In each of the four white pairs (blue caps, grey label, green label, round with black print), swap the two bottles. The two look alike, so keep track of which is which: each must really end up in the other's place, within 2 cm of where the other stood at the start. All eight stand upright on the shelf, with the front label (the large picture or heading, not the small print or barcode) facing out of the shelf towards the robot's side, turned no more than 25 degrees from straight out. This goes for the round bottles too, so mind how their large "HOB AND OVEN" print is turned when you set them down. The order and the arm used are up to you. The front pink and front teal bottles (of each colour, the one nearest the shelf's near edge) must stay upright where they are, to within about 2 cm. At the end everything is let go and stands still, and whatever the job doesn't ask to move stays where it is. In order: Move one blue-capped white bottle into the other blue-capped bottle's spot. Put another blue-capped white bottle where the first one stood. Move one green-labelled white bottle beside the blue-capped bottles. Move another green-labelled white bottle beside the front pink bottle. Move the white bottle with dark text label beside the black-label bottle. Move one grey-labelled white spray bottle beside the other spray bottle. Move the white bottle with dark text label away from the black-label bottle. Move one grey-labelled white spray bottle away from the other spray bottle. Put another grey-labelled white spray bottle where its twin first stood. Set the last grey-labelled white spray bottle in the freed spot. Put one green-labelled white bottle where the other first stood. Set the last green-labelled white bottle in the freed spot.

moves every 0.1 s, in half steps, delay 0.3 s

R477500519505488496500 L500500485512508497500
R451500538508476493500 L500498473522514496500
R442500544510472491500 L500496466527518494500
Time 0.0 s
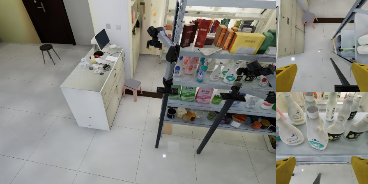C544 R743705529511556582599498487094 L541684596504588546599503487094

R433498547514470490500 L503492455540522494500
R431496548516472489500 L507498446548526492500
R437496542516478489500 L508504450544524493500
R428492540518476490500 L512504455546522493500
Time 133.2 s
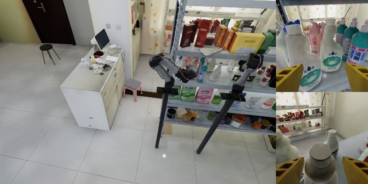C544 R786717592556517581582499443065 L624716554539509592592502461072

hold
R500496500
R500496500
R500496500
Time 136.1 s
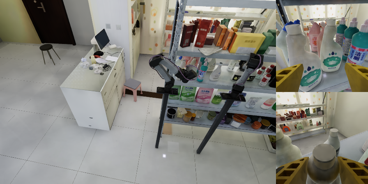C544 R786717593554519582583500445047 L624716554539509592592502461072

R502470501508502493490
R502472501508500493490
R502472501508500493490
R501472504508500493490
R501472504508500493490
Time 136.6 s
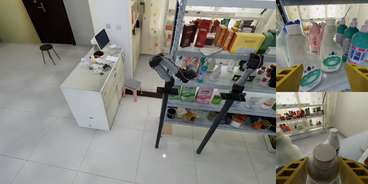C544 R786717592554519582583500445047 L624716554539509592592502461072

R501474504509500495490
R501474504507500496490
R501476504507500496490
R501480504507500496490
R501484504505500496490
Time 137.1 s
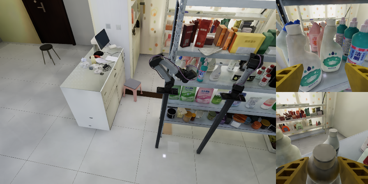C544 R786716592555519581583499444047 L624716554539509592592502461072

R501486504
R499490504
R501492504
R501494504
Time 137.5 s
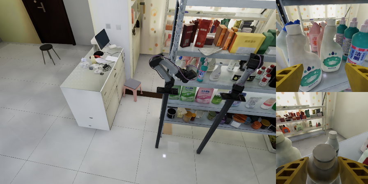C544 R786715592555517582583499444047 L624716554539509592592502461072

R501494502
R501496502
hold
hold
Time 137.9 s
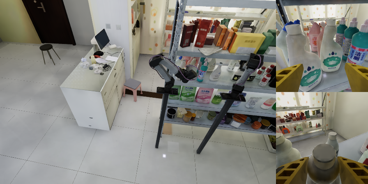C544 R786714592556516582583499444047 L624716554539509592592502461072

hold
hold
hold
hold
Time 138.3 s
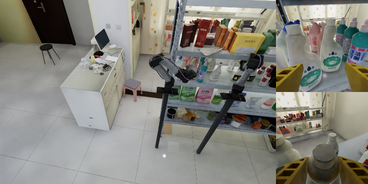C544 R787713593556515582583499444047 L624716554539509592592502461072

R487504498498500492490
R475506493495502485490
R466504491495500483490
R461510489493500483490
R464516486492500486490
R469516486492502488490
R467518487494500487490
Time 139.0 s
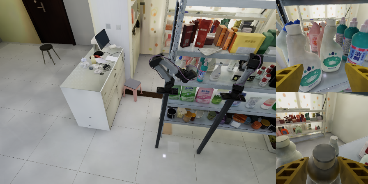C544 R783711593556511582583493445047 L624716554539509592592502461072

R464518486494500487490
R460518485495498489490
R460518485495498491490
R458518485496496493490
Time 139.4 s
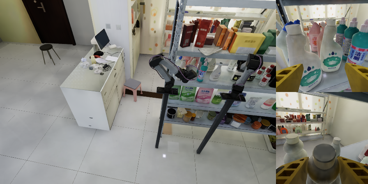C544 R778711594556508583583486446047 L624716554539509592592502461072

R458520485498496494490
R458524485499494496490
R456526486499492498490
R452524485501488502490
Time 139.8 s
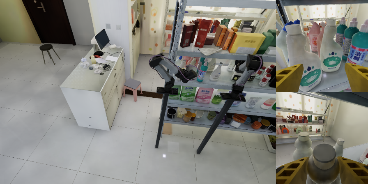C544 R771710594553505584584483448047 L624716554539509592592502461072

R448522486504484505490
R441520484505478509490
R437520485508474512490
R435522484506468515490
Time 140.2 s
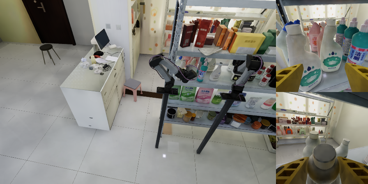C544 R765711593549502587586483452047 L624716554539509592592502461072

R433522484506466515490
R450522486503472512490
R454522485501472512490
R456524484501472512490
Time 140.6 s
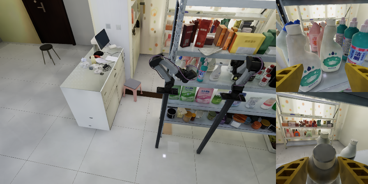C544 R757711592539500592592489462047 L624716554539509592592502461072

R456524480500472513490
R459526481499472511490
R470526484497480509490
R479518477498480509490
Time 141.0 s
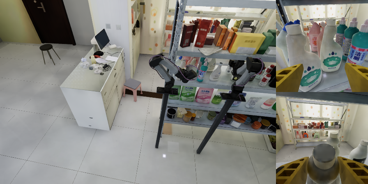C544 R751711591527498596596494473047 L624716554539509592592502461072

R483512470499478511490
R485514471498482509490
R484524482494486508490
R483542491488488508490
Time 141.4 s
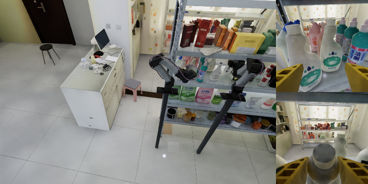C544 R749709589519495598598497481047 L624716554539509592592502461072

R488550493484492509490
R491550492484494509490
R493550492484496509490
R496544493485498506490
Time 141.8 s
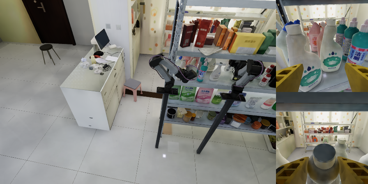C544 R748706588514490599599497486047 L624716554539509592592502461072

R499532496489500505490
R502514499
hold
hold
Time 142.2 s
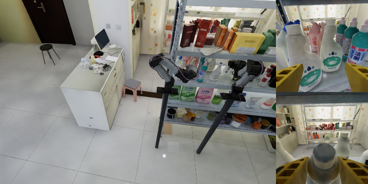C544 R747712587513498599599500487047 L624716554539509592592502461072

R480508487499484504490
R457518473495468510490
R455522461492458515490
R459518460489452518490
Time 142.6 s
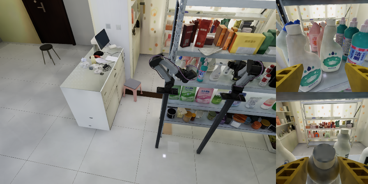C544 R747712587512499599599501488047 L624716554539509592592502461072

R470514463489456518490
R473520464484462517490
R471526465484466517490
R471528467484470515490
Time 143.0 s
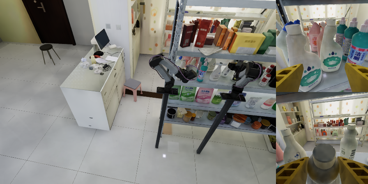C544 R745713580497500600600507503047 L624716554539509592592502461072

R476530469484476515490
R481532470482480516490
R483532472484482515490
R485534471482484516490
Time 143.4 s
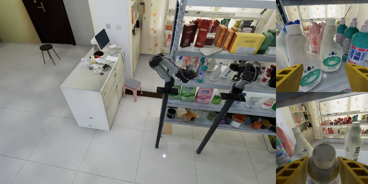C544 R744713575485502599598511514047 L624716554539509592592502461072

R485536471482484518490
R483536472482484518490
R483534472484486517490
R485536469484486517490
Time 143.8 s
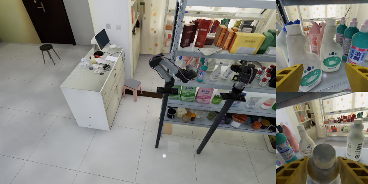C544 R744714571480504598597515519047 L624716554539509592592502461072

R485534469484488517490
R485534469484488517490
R485532471485488519490
R485530471485490521490
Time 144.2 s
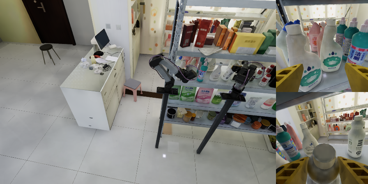C544 R744714567478505597596518521047 L624716554539509592592502461072

R488526472485490521490
R488520472487490520490
R488514472487492520490
R490506474489492520490
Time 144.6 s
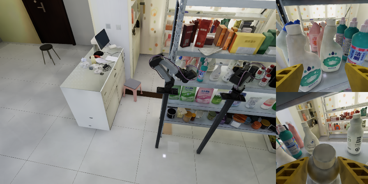C544 R745714563478506597596519521047 L624716554539509592592502461072

R491502476492494521490
R491502478492494521490
R491504478492496523490
R491504478492496523490
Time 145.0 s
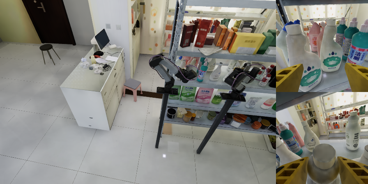C544 R746714559479507598596521519047 L624716554539509592592502461072

R491502478492498523490
R494502479492498523490
R494502481494500523490
R495504483494500523490
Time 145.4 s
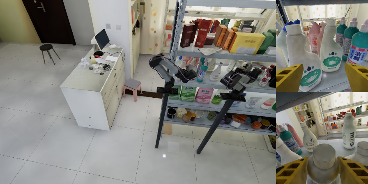C544 R748714555484507598596522514047 L624716554539509592592502461072

R499504484493504519490
R504504486492508517490
R513502488491512511490
R520506490490516507490
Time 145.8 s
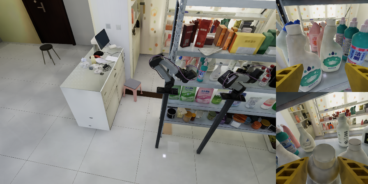C544 R751714553491509599597523507047 L624716554539509592592502461072

R536508489486522502490
R547510490482526495490
R555502496481526485490
R561496501481524477490
